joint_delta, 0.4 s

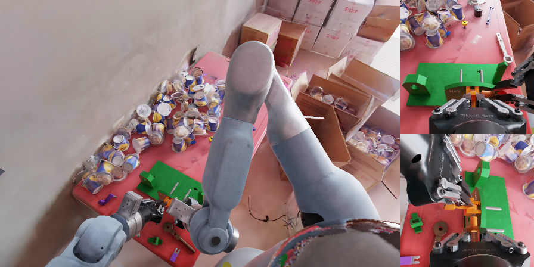R joints 61 69 -99 137 157 20 75, 362 -116 131, 53 -18 -83, 8 -96 26, 12. L joints -49 -57 89 -109 -85 25 14, 404 -100 152, 5 -64 -76, -100 -8 0, 9. Camera 149 61 906, 34 -50 -80, -82 -57 0

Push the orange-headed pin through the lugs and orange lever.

R500497498489498490494488 L500500500500500500500491
